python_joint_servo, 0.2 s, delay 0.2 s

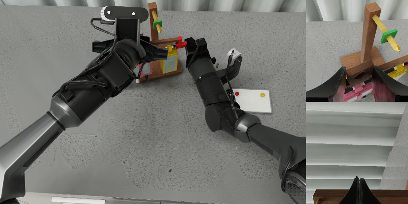R joints 31 109 -60 20 -44 76, 471 -48 136, 94 34 -3, -2 -3 -100, 0. L joints -41 94 -90 36 49 -47, 413 80 208, 78 -6 -63, -8 -100 -1, 29. Camera -1 -5 715, 46 7 -88, 6 -100 -4
right.servo_j([0.541, 1.896, -1.046, 0.356, -0.768, 1.325])
right.gripper.move(0.000)
left.servo_j([-0.711, 1.643, -1.576, 0.625, 0.849, -0.820])
left.gripper.move(0.029)

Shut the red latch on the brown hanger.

right.servo_j([0.601, 1.898, -1.054, 0.439, -0.804, 1.284])
left.servo_j([-0.710, 1.635, -1.555, 0.630, 0.829, -0.828])
left.gripper.move(0.000)
